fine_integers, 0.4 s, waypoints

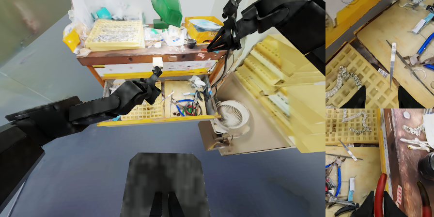R 634 -168 312, 20 68 -71, 96 2 29, 10. L 529 56 169, 66 -42 -62, -64 -75 -18, 35. Base. Camera 219 21 505, 52 1 -85, 2 -100 0
63438,-16840,31166,-17390,-19846,-9914,1003,52875,5624,16872,24968,-10500,12862,3503,0,0,0

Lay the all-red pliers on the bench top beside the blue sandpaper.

68390,-18549,29701,-17402,-20191,-9748,0,53699,2932,13358,24208,-12030,12709,2220,0,-1,4
